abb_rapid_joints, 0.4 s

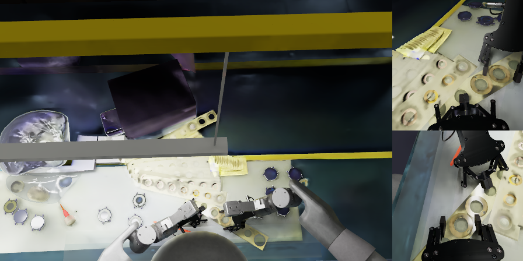R joints 7 54 -43 -107 5 8 59, 239 -96 19, -12 68 -72, 99 17 0, 52. L joints 13 35 40 -109 -9 17 -16, 280 -12 15, 42 -73 -53, -87 -50 0, 0. Camera 79 12 1181, 40 -2 -92, -5 -100 0
T_ROB_R: MoveAbsJ [7.1,53.8,-42.6,-106.6,5.2,8.4,58.5], vmax, fine, tool0;
T_ROB_R: g_MoveTo 51.6;
T_ROB_L: MoveAbsJ [12.5,35.1,40.1,-109.3,-9.1,17.0,-15.6], vmax, fine, tool0;
T_ROB_L: g_MoveTo 0.0;

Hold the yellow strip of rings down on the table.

T_ROB_R: MoveAbsJ [7.1,53.6,-42.7,-106.3,5.2,8.2,58.4], vmax, fine, tool0;
T_ROB_R: g_MoveTo 27.9;
T_ROB_L: MoveAbsJ [12.5,35.1,40.3,-109.1,-9.0,17.5,-15.6], vmax, fine, tool0;
